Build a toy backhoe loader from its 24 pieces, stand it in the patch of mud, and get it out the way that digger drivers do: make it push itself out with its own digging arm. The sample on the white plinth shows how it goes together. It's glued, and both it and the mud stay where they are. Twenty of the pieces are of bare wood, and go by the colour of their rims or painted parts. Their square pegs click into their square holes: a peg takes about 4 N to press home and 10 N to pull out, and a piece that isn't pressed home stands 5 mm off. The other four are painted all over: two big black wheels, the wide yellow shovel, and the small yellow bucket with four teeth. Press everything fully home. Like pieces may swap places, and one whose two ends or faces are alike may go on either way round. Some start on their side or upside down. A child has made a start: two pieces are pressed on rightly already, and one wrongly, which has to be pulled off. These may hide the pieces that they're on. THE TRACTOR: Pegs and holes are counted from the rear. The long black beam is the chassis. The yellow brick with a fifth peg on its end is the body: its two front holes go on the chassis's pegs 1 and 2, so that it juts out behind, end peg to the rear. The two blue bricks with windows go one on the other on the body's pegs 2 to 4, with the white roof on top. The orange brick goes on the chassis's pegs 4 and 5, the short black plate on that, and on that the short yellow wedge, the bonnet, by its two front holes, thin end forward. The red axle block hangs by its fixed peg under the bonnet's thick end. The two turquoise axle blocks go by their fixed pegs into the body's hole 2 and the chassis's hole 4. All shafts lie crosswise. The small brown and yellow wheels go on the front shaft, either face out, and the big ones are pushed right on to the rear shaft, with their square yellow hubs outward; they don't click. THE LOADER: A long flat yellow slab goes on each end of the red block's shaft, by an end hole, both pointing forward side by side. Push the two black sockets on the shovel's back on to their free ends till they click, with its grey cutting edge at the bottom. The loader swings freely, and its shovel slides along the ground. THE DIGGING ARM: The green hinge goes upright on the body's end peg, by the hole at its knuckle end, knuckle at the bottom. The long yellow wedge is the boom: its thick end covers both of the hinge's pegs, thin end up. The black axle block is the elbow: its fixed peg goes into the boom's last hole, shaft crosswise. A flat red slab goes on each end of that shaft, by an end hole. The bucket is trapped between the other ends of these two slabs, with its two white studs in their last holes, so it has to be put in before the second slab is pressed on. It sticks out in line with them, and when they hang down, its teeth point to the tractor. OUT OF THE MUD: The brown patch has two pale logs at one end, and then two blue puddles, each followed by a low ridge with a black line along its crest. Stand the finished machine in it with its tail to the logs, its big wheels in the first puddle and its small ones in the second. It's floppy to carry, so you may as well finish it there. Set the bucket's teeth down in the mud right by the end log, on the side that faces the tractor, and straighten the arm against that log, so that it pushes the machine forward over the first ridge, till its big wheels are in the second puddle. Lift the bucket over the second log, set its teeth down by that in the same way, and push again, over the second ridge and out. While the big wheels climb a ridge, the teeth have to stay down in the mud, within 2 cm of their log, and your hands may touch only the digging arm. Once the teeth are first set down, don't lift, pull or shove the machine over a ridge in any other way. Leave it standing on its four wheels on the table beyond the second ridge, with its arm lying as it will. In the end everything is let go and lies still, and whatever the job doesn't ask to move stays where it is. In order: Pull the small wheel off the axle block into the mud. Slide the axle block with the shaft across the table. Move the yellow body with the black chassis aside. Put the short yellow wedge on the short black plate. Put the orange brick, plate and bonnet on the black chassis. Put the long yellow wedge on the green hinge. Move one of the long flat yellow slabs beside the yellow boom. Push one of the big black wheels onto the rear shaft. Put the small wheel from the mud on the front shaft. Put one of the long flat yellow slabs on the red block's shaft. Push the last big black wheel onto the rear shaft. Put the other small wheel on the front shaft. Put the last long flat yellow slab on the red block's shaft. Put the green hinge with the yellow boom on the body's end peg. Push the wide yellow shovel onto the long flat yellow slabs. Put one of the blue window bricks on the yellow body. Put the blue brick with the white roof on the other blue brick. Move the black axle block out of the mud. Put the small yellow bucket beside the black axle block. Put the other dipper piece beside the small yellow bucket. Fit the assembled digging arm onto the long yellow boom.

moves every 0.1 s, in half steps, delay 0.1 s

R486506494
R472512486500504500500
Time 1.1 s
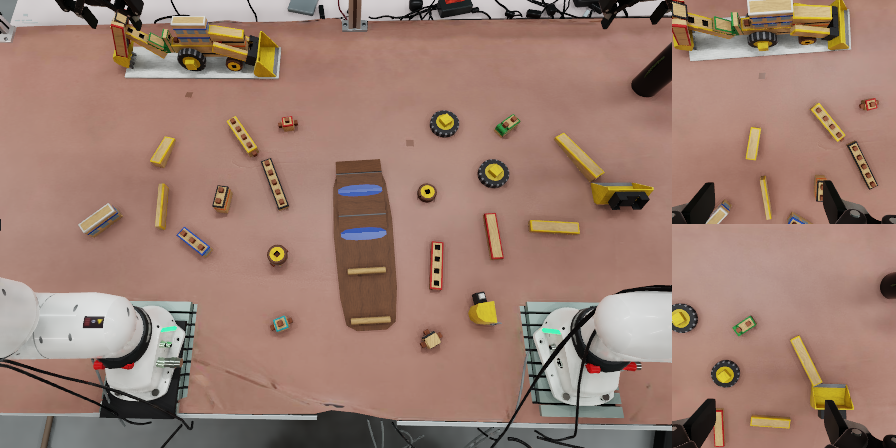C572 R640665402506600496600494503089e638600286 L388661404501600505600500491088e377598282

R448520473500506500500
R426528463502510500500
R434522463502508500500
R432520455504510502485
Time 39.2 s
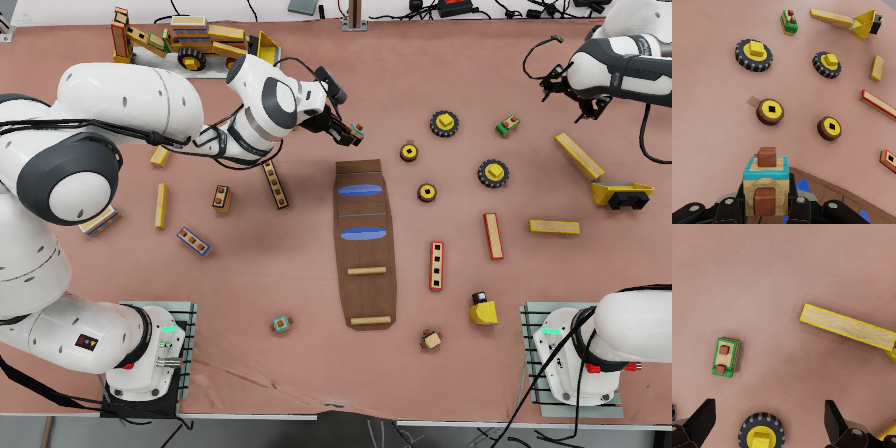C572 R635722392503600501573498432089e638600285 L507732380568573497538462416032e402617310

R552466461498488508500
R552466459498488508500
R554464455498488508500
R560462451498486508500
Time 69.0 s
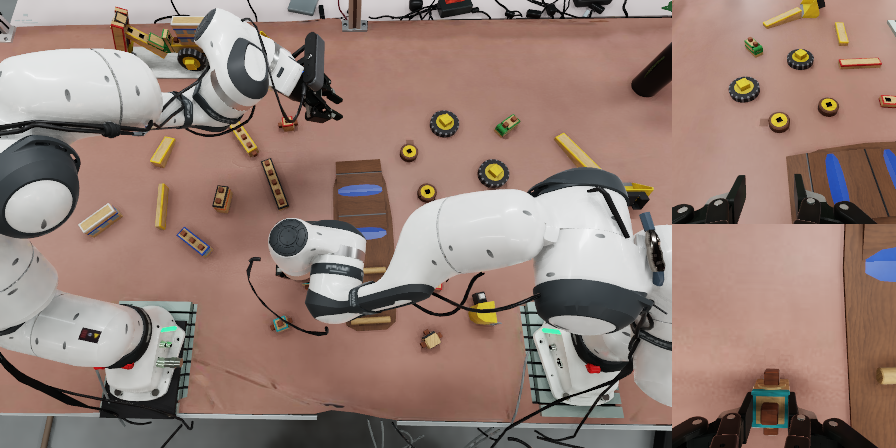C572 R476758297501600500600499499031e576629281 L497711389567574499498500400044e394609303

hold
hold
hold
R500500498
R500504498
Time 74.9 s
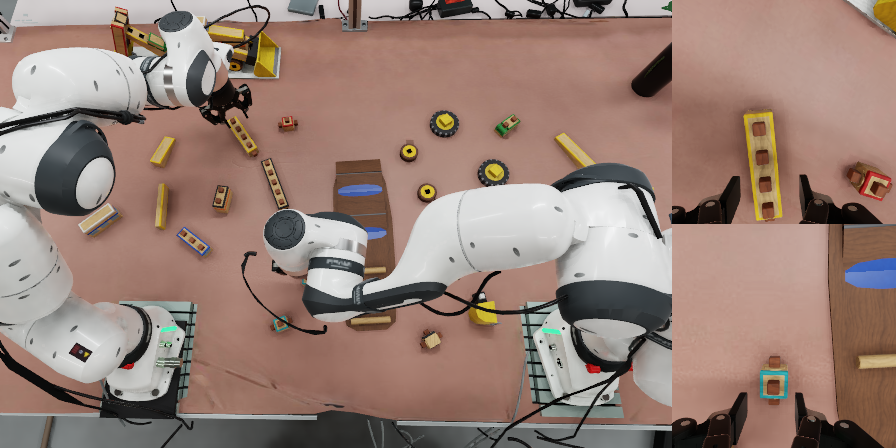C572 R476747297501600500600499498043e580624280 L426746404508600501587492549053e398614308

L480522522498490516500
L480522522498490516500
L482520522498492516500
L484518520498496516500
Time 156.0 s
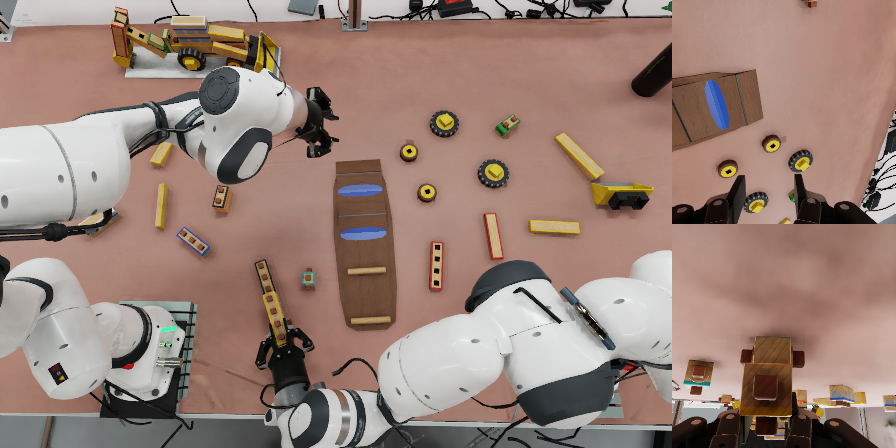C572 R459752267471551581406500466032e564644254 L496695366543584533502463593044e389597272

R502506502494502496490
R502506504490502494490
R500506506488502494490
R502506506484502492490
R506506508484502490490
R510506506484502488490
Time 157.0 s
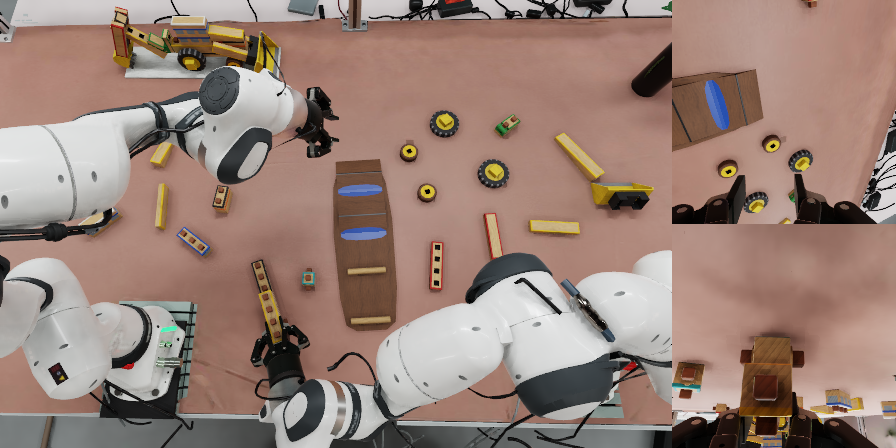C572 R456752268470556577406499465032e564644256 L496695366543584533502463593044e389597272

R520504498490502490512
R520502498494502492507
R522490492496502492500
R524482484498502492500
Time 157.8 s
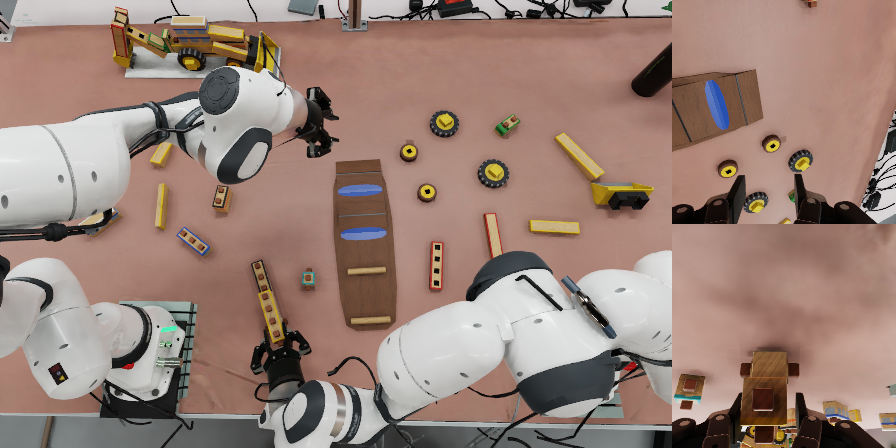C572 R457753263471561574406498465044e564643257 L496695366543584533502463593044e389597272

R540444472506502494500 L484506502498494500500
R536456488506502494500 L468512506496490502500
R532466500506504494500 L442524511492482502500
R530474508504504492500 L418534515490476502500
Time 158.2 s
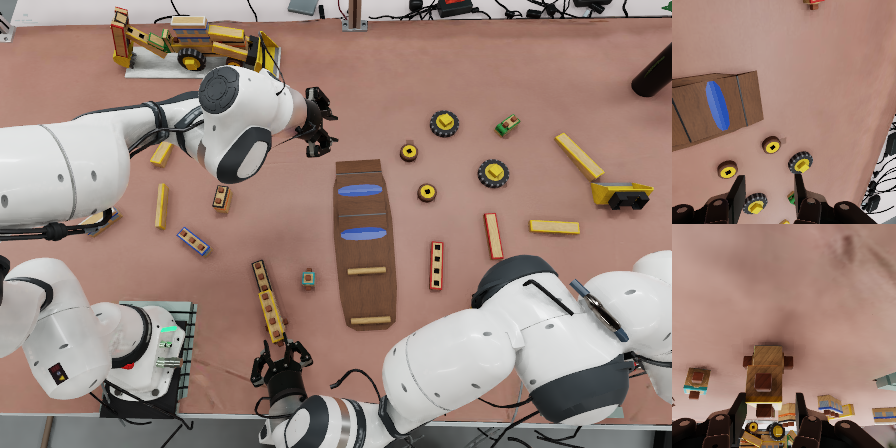C572 R458749258471561574407498464044e566640255 L494696367542584533500464593044e389597272

R528474508504504494500 L422530511492478502500
R528474508504504494500 L414530507492476502509
R522476506504502494500 L410528503490474502509
R516480502 L400528503490472502508
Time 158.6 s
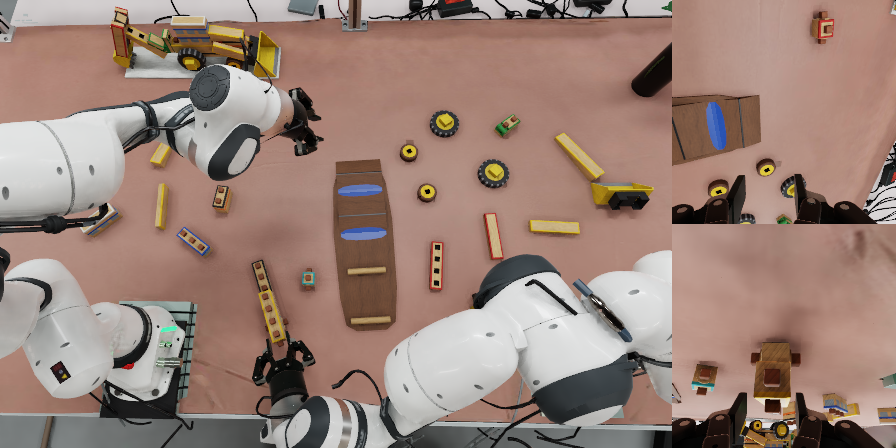C572 R460747259473561575406500466044e566639255 L485702370537587533490469594048e388597273

R510488500 L416520499492478502500
R504498498 L412520499492478502500
L410522497490476500500
R498506500 L402526499488472502500
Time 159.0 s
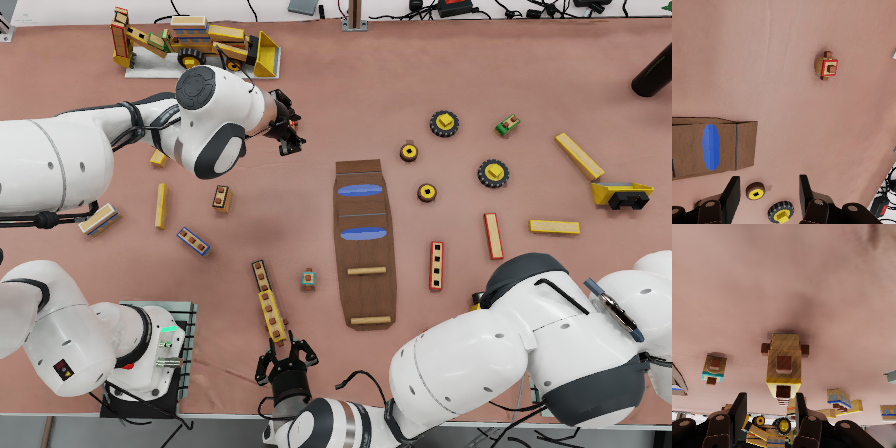C572 R462745259474560575406502466044e568637255 L475706372533589533480472594053e386596273

R496506500 L416520497492478502500
R496504500 L416520497492478502500
R496504500 L414522497492476500500
R496504500 L404528499490472502500
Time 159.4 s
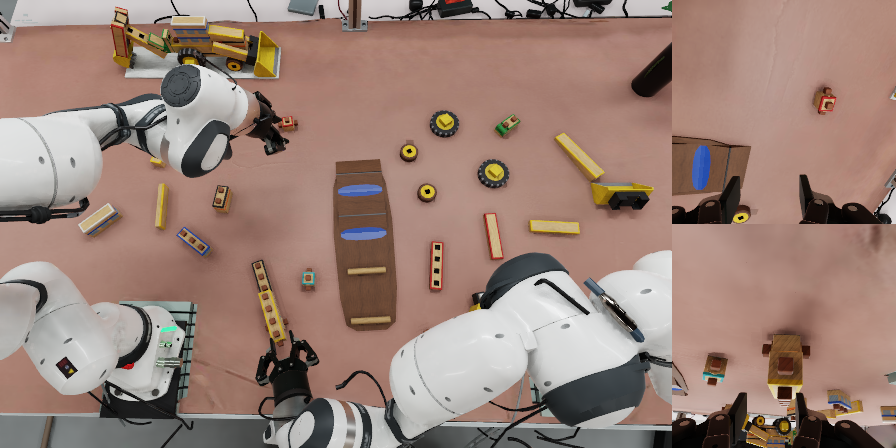C572 R462745259474560575406502466044e568637255 L462711375528591531469478592053e384596273

R496504500 L418520497492478500500
R496504500 L416520497492476502500
R496504500 L416522497490476500500
R496504500 L406526499488472502500
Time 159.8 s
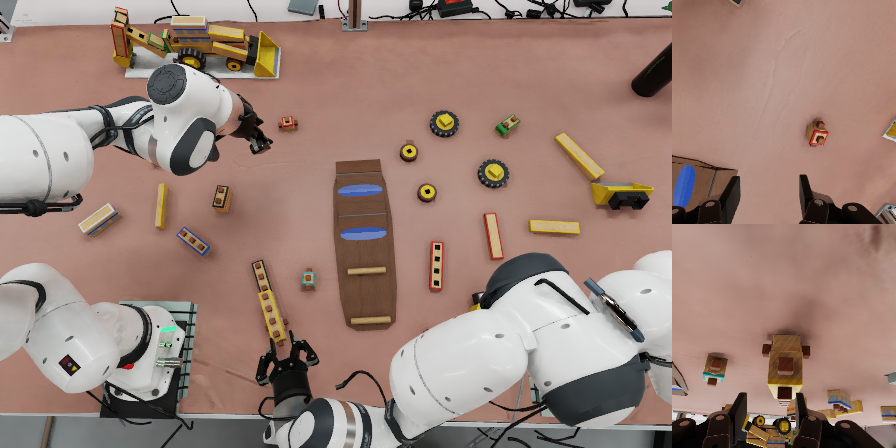C572 R462745259474560575406502466044e568637255 L451716377523593530458482589053e382596273

R496504500 L422520497492478500500
R496504500 L422522499492476500500
R494502500 L420526499490474500500
R494502500 L410530499488472502500
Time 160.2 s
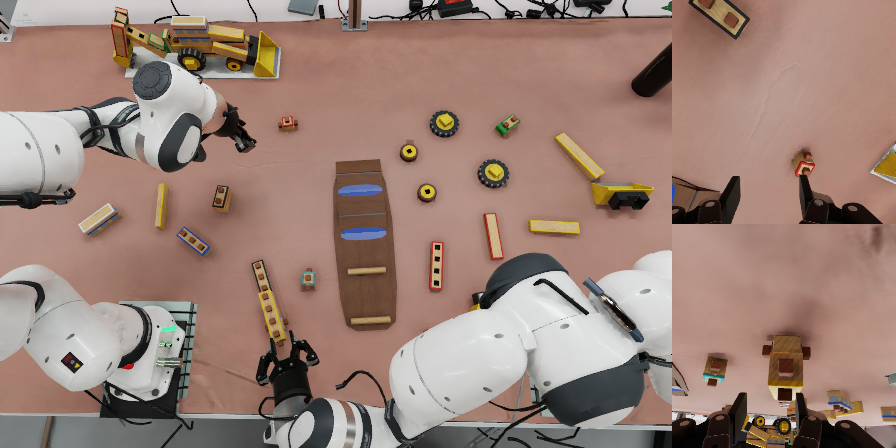C572 R462745259474560575406502466044e567637255 L441720379519594528450485585053e381596274

R496500500 L426526499492476502500
L424528503492476502500
L422534505490474502500
L412540507488472502500
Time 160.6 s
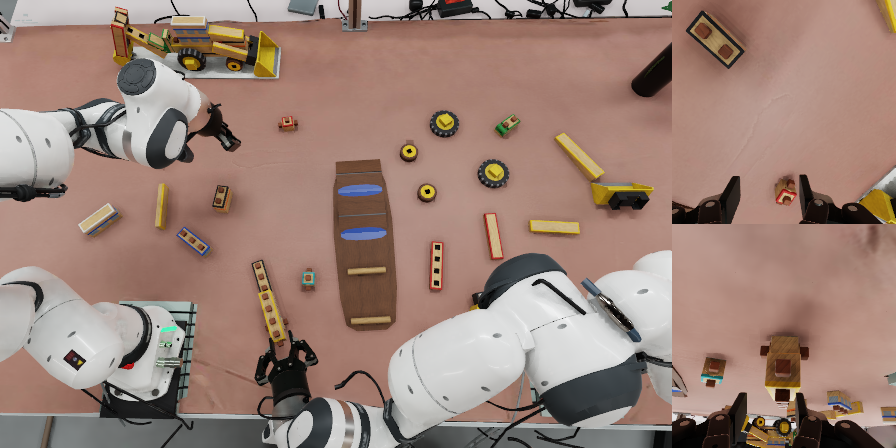C572 R462746259474560575406502466044e567638255 L428723380515596525439489578053e380596274

L428536507490476502500
L428540509490476502500
L426544511490474502500
L418548513488470502500
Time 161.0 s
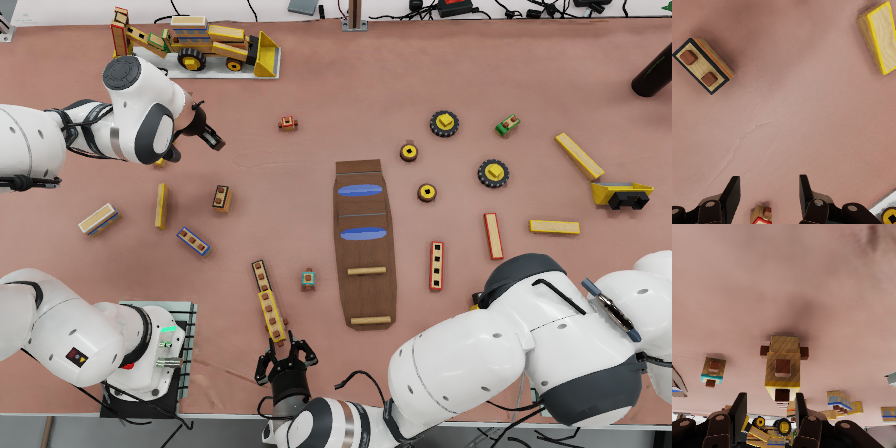C572 R462746259474560575406502466044e567638255 L418727381511597522431492572053e379596276

L434540513490476502500
L432540515490474502500
L432540519490472500500
L422544521488470500500
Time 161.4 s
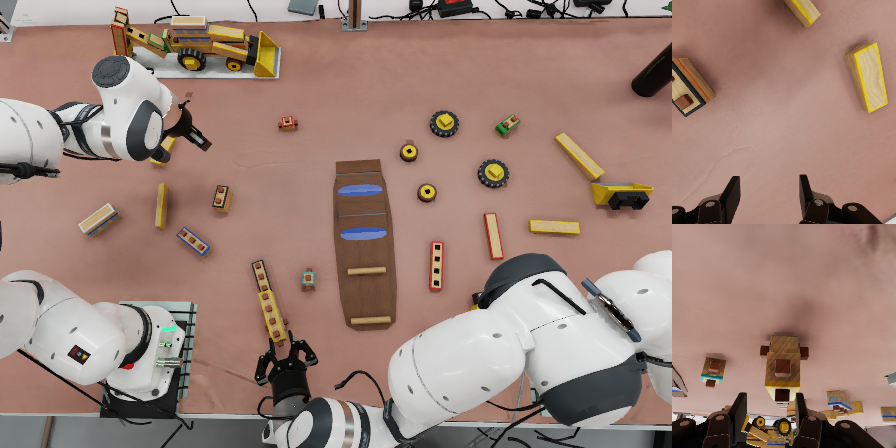C572 R462746259474560575406502466044e567638255 L405733382507598517423494563053e380597280

L436538519490474500500
L432540519490474502500
L430542519488472502500
L420544521486470502500
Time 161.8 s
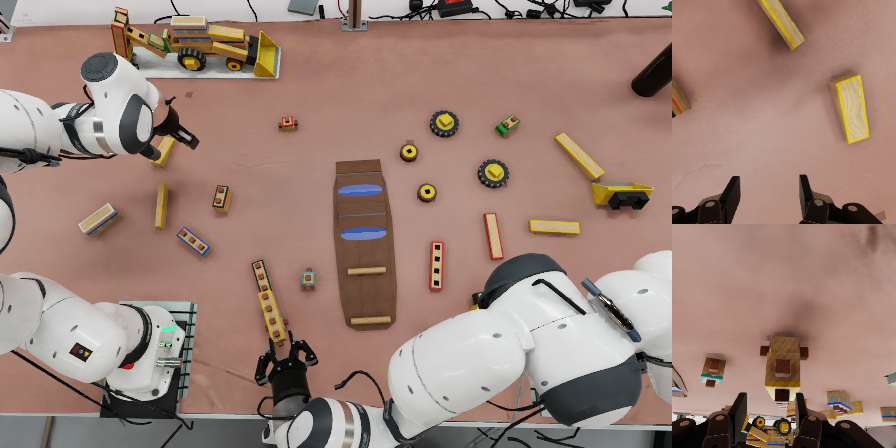C572 R462745259474560575406502466044e567638255 L395737384505599514417496555053e381598284

L434538519490476502500
L432540521490474502500
L434542519490474500500
L434542517490472500500
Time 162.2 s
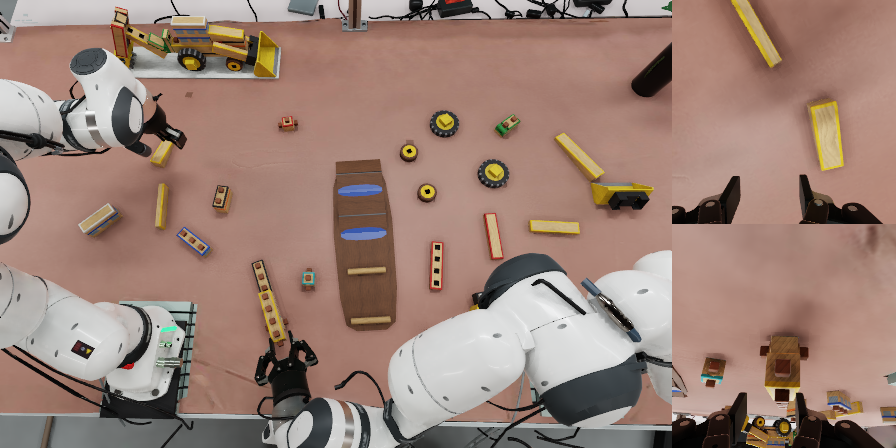C572 R462745259474561575406502466044e567638255 L384741386502600509411498546053e382600289

L448534515492478500500
L454532514492482502500
L462528512494482500500
L466526512494484500500
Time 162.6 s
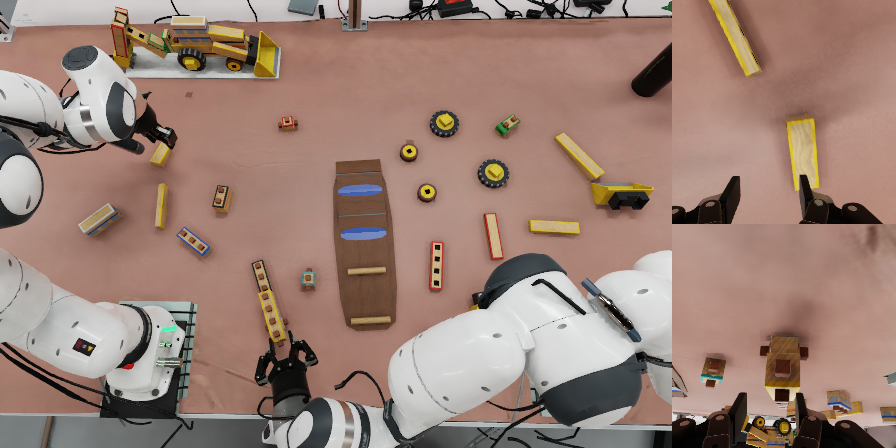C572 R462745259474560575406502466044e567638255 L376745388501600505407499537053e382603295

L468524510494484500500
L476520508496488500500e518514524
L480518508496488500500e518514522
L484518506498490500500
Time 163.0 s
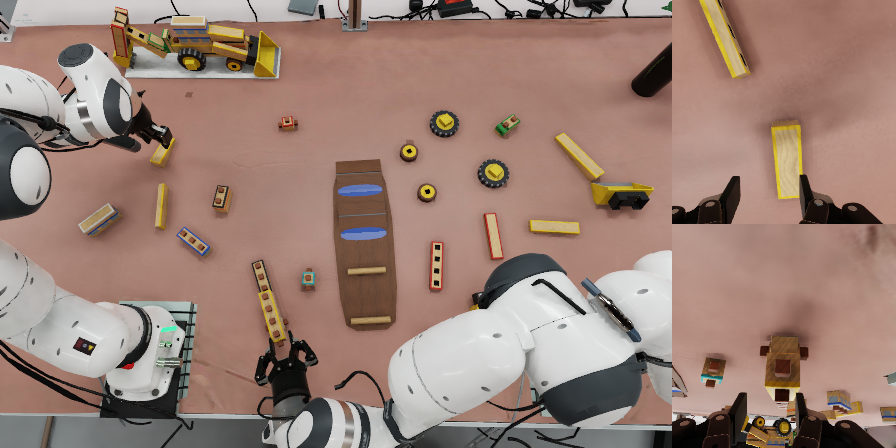C572 R462745259474560575406502466044e567638255 L371747389500600502405499531053e383604298

L486518506498492500500
L486518506498494498500
L484518504498494498500
L482516504498494498500
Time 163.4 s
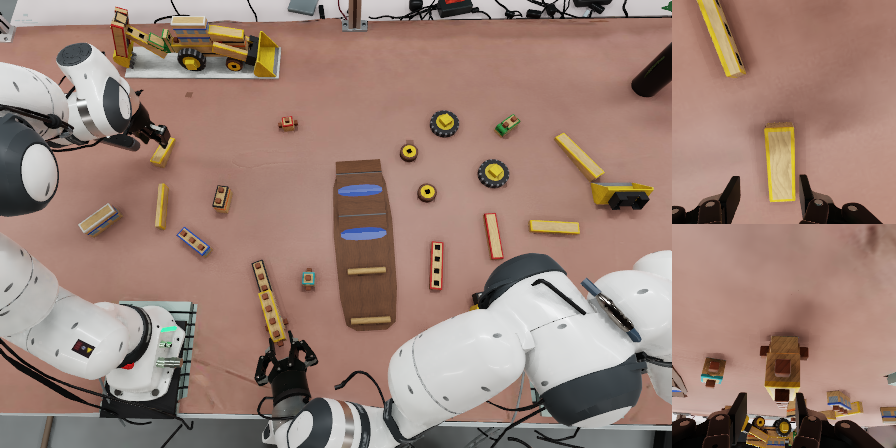C572 R462745259474560575406502466044e567638255 L369748389499600501404499528053e384605300

L486516504
L488514504e514510516
L492512502e514510514
L494512502
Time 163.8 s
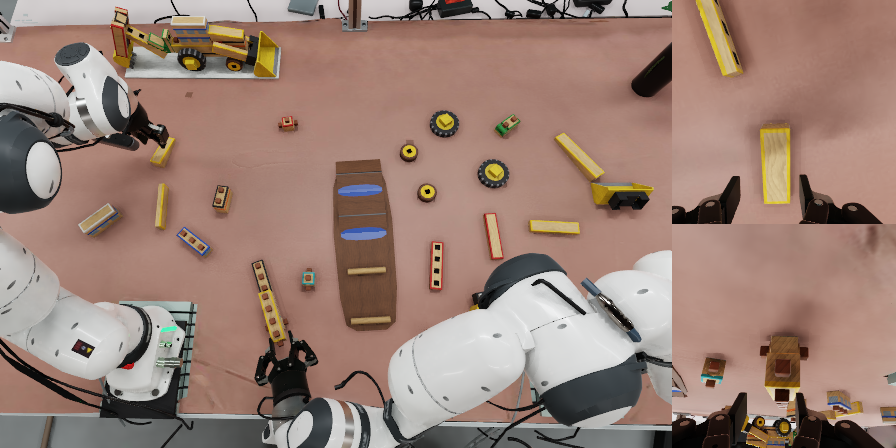C572 R462745259474560575406502466044e567638255 L368749390500600501403500525053e384606301

L496510502
L498510502
L496510502
L496508500
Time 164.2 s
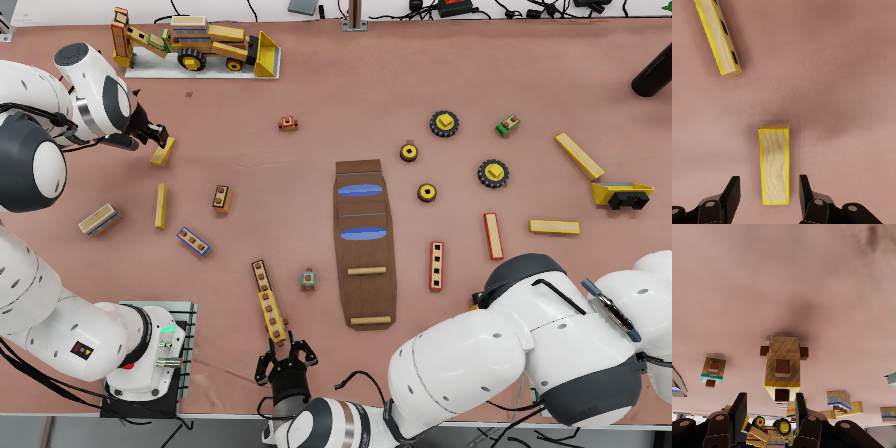C572 R462745259474560575406502466044e567638255 L367749390500600500403500525053e385606301

L498504500
hold
hold
hold
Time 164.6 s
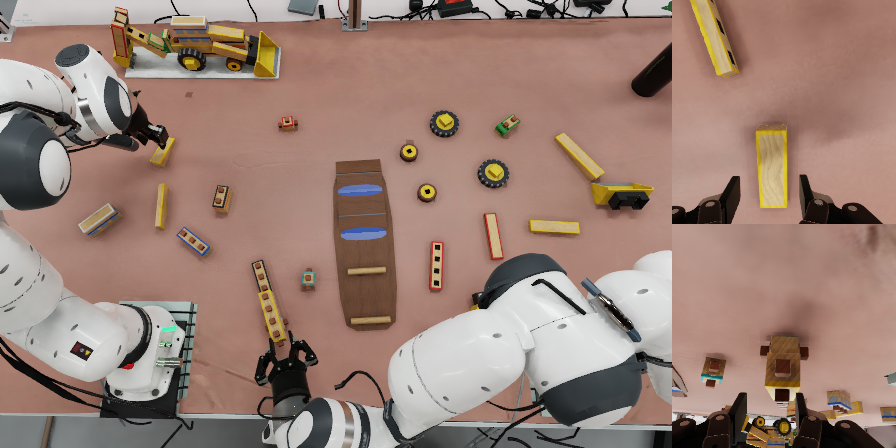C572 R462745259474560575406502466044e567638255 L367750390500600500403500525053e386607302

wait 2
L500506500
L500512498
L500528498
L500544498
L498554500
L498556502
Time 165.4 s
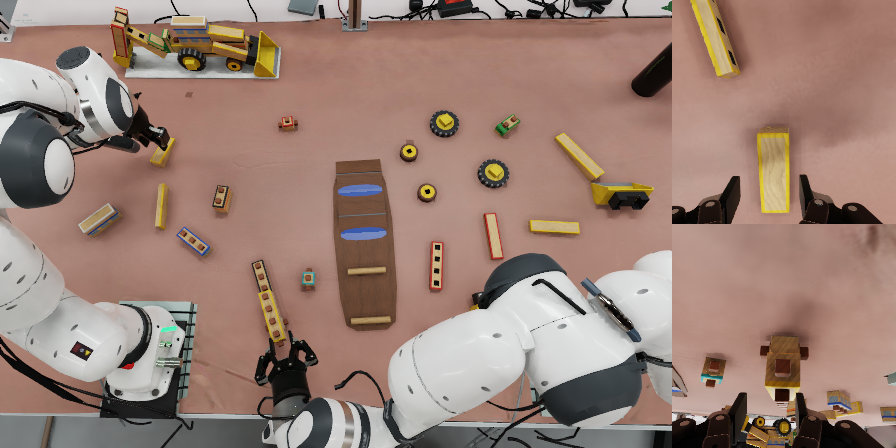C572 R462745259474560575406502466044e567638255 L367753389501600500403501525053e387608304

L496550504
L496540506
L496530510
L496524510
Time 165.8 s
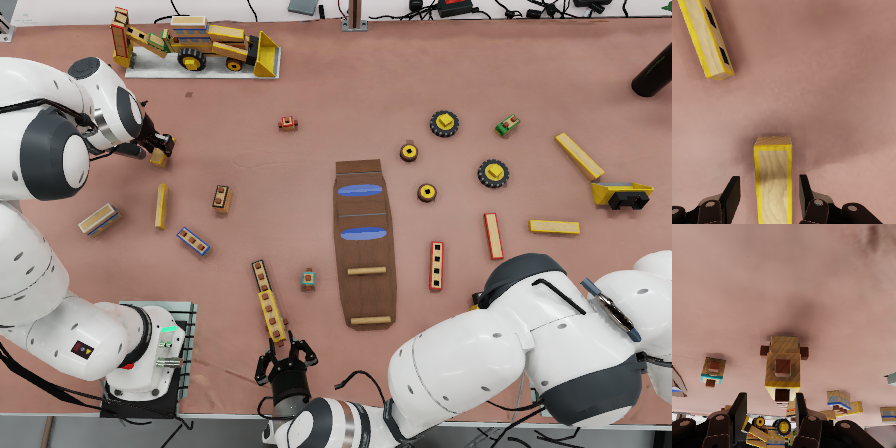C572 R462745259474560575406502466044e567638255 L367759389500600499403501525053e389611308

L498518510
L498518508
L498520506
L498518506
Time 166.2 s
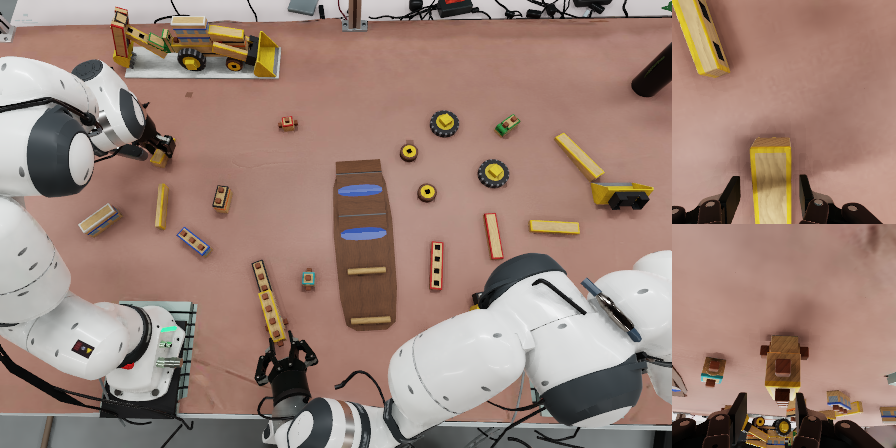C572 R462745259474560575406502466044e567637255 L367762389500600499403501525053e389613310

L498516506
L498512506
L498510508
L498508508
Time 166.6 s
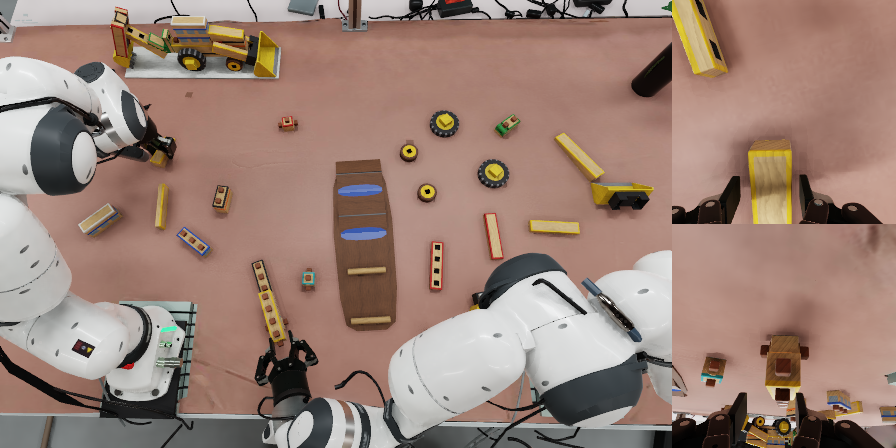C572 R462745259474560575406502466044e567637255 L367764389500600499403501525053e389614311

L498506506
L498506506
L498506506
L498506504
L498504502
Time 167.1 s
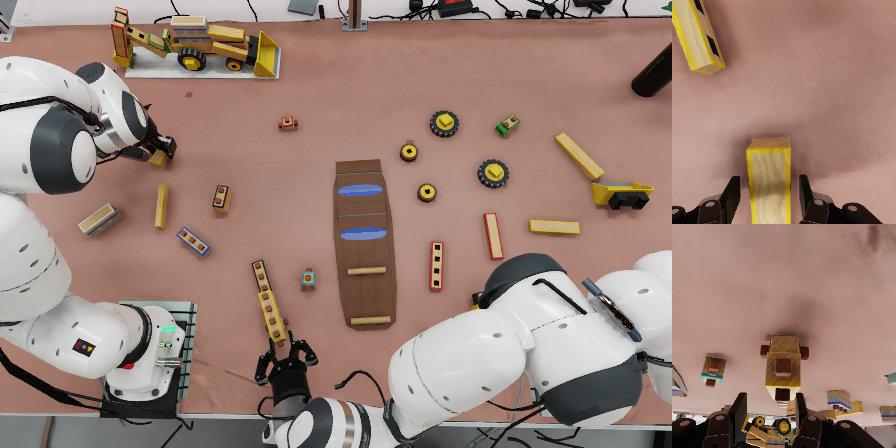C572 R462745259474560575406502466044e567637255 L367764390500600500403500525053e389614311

hold
hold
hold
hold
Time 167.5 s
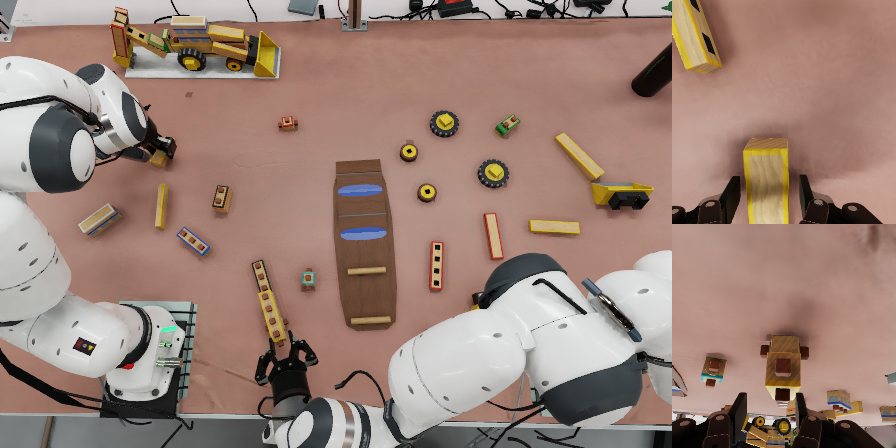C572 R462745259474560575406502466044e567637255 L367765390500600500403500525053e388614312

L502498500500500500460
L502498500500500500460
L502498500500500500460
L502498498500500500464
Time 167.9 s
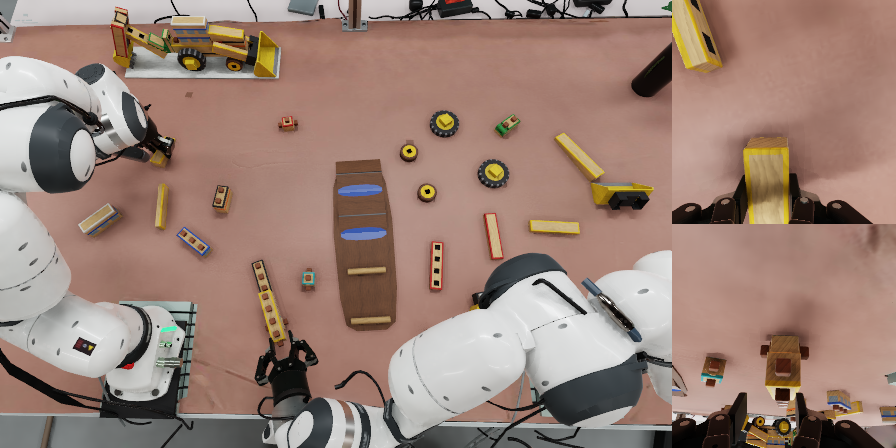C572 R462745259474560575406502466044e567637255 L367765390500600500403500525036e388614312

L502498498500500500468
L500498498500500500468
L500498498500500500468
L500498498
L500498498
L500498498
L500498498
L500498498
L500498498
L502498498
L502498498
L502482498
L502466498
L512452500498510500490
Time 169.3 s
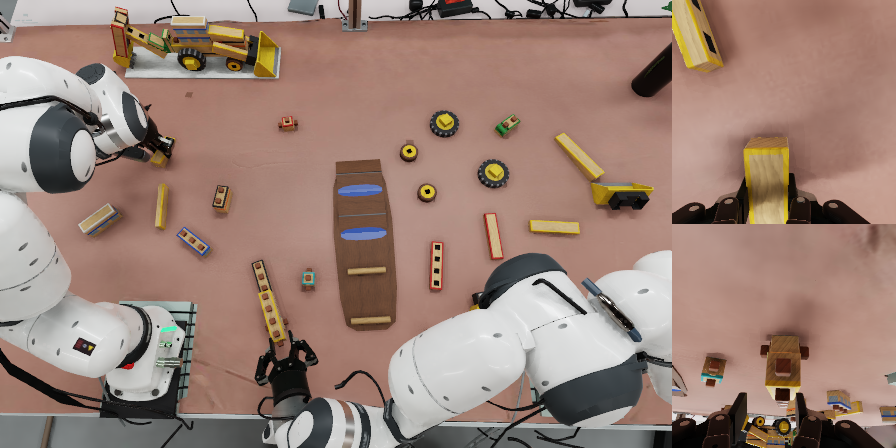C572 R462745259474560575406502466044e567637255 L367765390500600500403500525032e389614311

L526440500498520500490
L542444498496536498490
L552454501496546498490
L556466499496552498490
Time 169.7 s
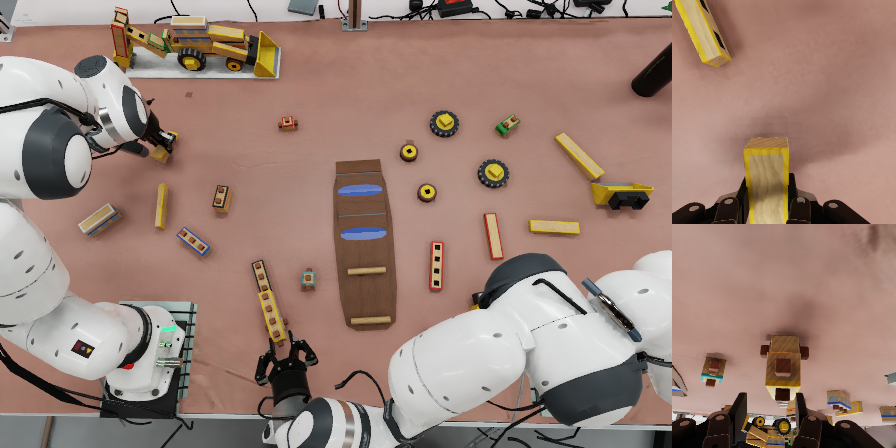C572 R462745259474560575406502466044e567637255 L371759392500600501407500536032e389612308

L558476501496554498490
L560480503496556498490
L558480505496556498490
L558480505496556498490
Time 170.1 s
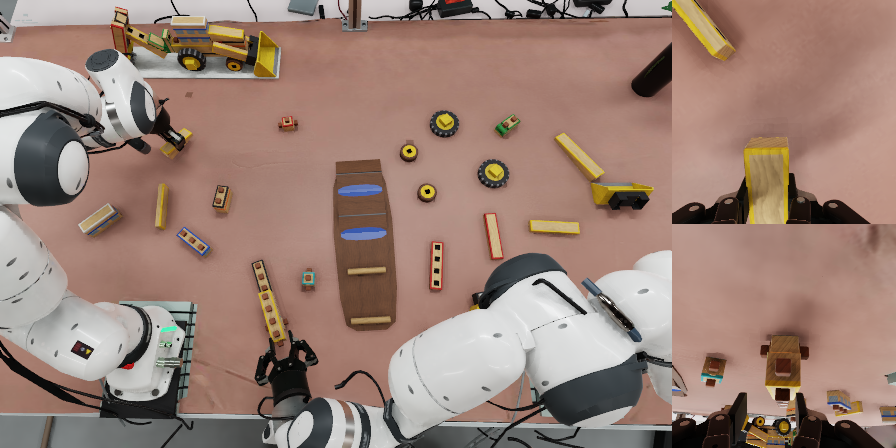C572 R462745259474560575406502466044e567637255 L380756393502600501420501560032e390610306

L556478505496556500490
L556476505496556500490
L554476507496556500490
L554476507496556500490
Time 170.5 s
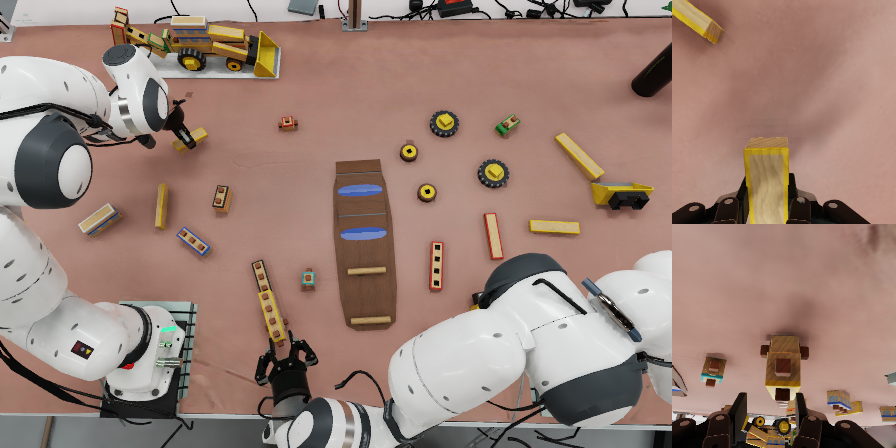C572 R462745259474560575406502466044e567637255 L390755394503600500440502580032e391610306

L554476507498556500490
L554478507498556500490
L554478507498556500490
L552478507496556500490
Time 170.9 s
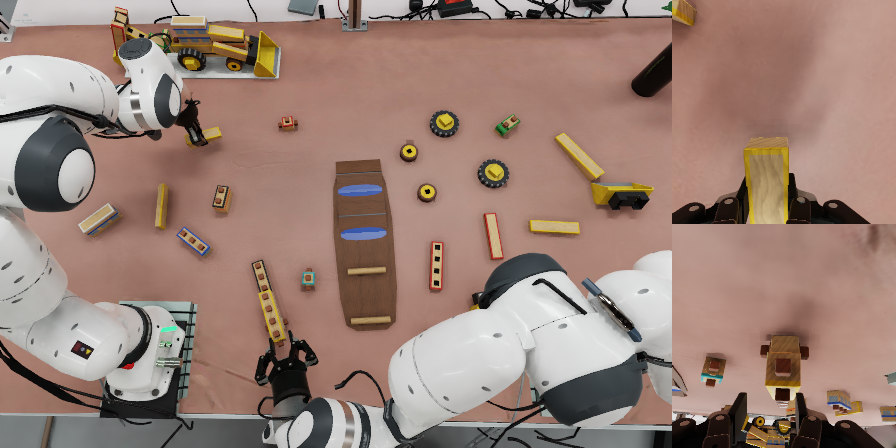C572 R462745259474560575406502466044e567637255 L400753396504600500464501593032e392611306

L552480509496556502490
L550480510496556502490
L550482510498556502490
L550486512498556502490
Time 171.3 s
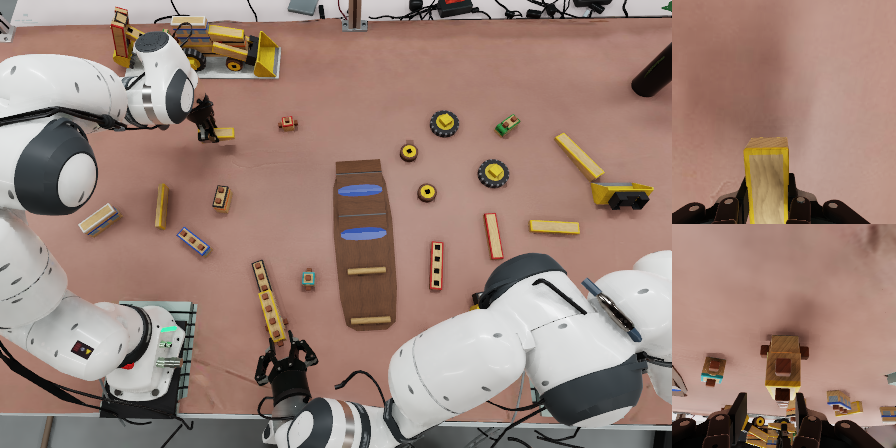C572 R462745259474560575406502466044e567637255 L410751396504600499492501600032e393611306

L550488512498556504490
L548492514498556504490
L548494518498556504490
L550496520498556504490
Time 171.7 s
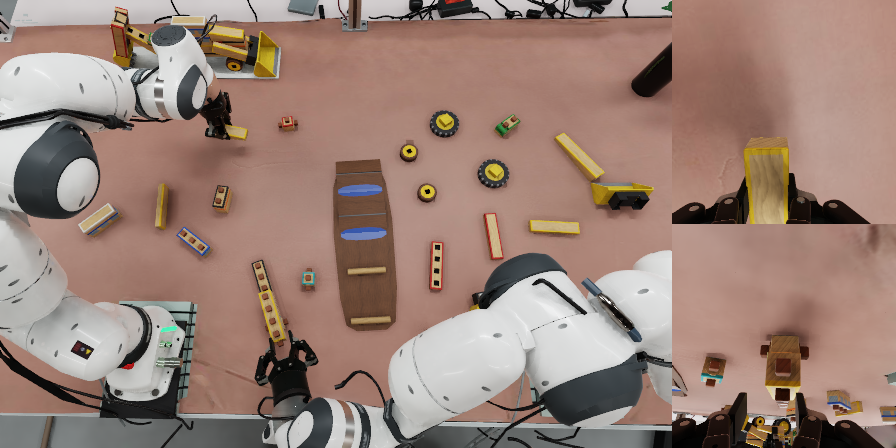C572 R462745259474560575406502466044e567637255 L420748397505600499521500598032e395611305

L550498522498556504490
L550500522498554506490
L550500524498554506490
L550500524498554506490
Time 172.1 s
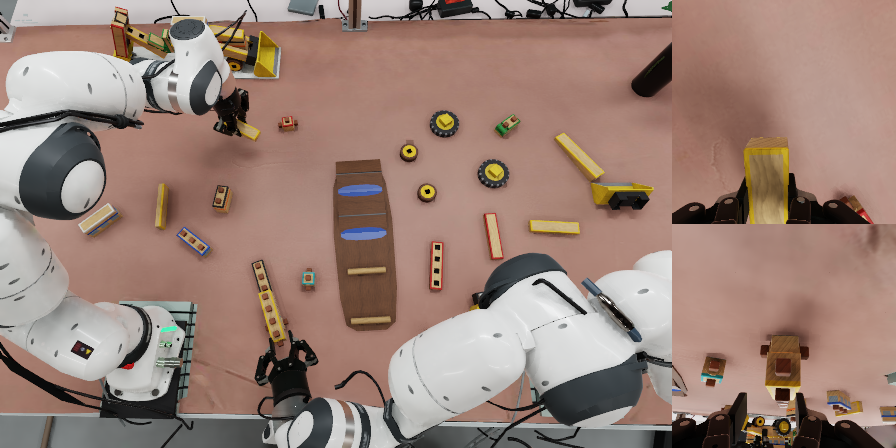C572 R462745259474560575406502466044e567637255 L430746398504600498547499588032e396612306

L552500525498556504490
L552500527500556504490
L552500527500556506490
L552500527500554506490
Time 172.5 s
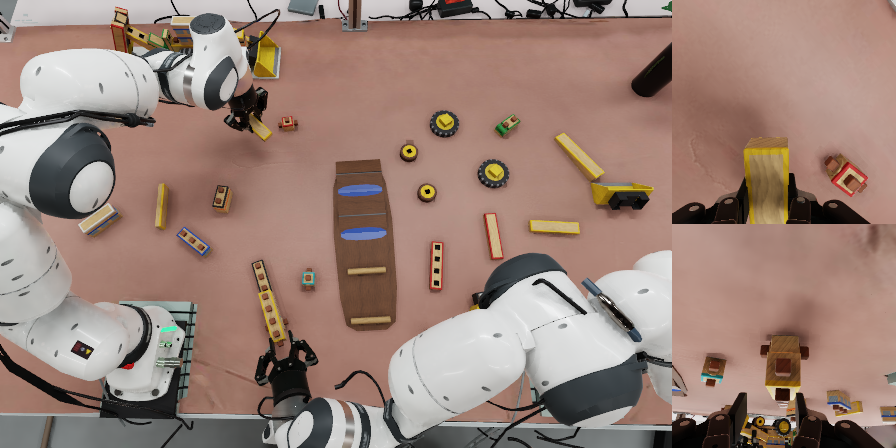C572 R462745259474560575406502466044e567637255 L440745400504600498570498571032e399614308

L552498527500554506490
L554498527500554506490
L552498527500554506490
L534502524500538506490
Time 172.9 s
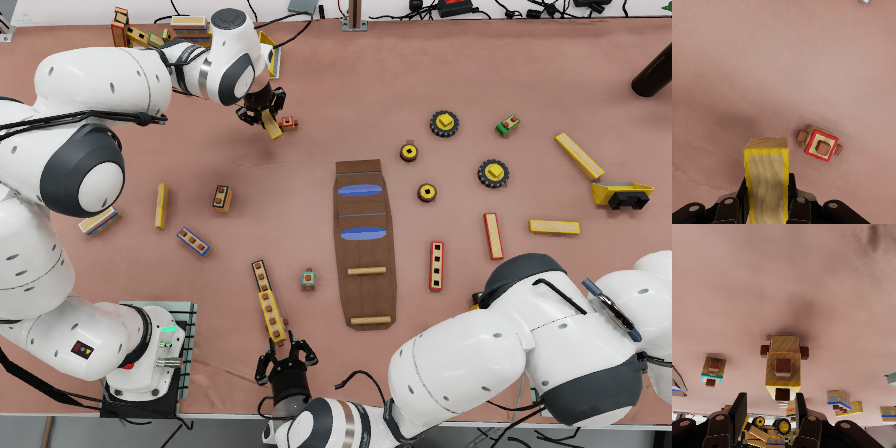C572 R462745259474560575406502466044e567637255 L449744401503600499587498549032e401617310

L530502524500536506490
L526504524500534506490
L522504522500530506490
L522506520500526506490
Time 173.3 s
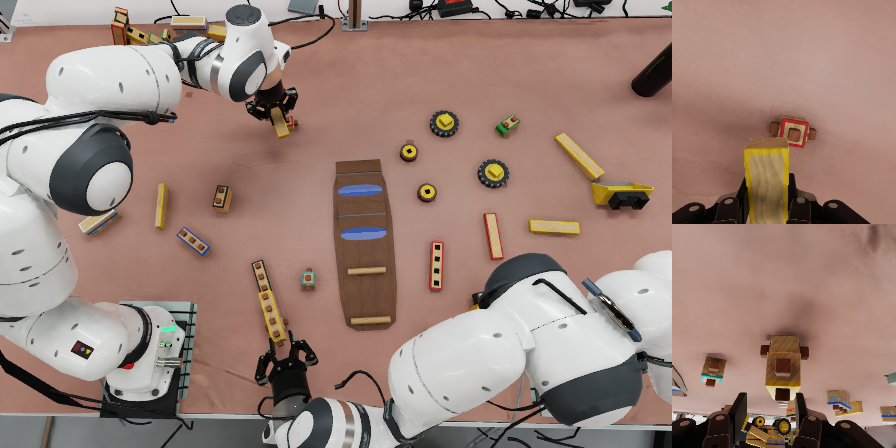C572 R462745259474560575406502466044e567637255 L456743402503600499595498531032e402619312

L518508520500522506490
L512508518500518506490
L506514516500514506490
L502518516500512506490
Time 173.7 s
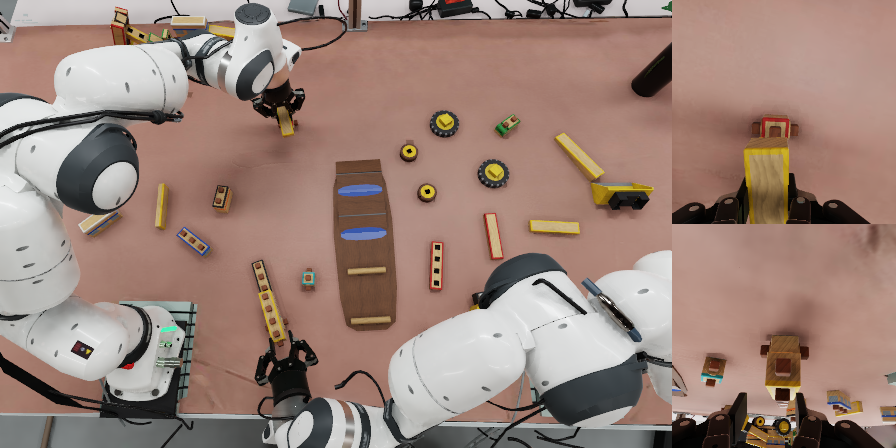C572 R462745259474560575406502466044e567637255 L459743403503600499598497521032e404621313

L500518514498510506490
L498520516500506506490
L496520516500504506490
L494516514500502506490
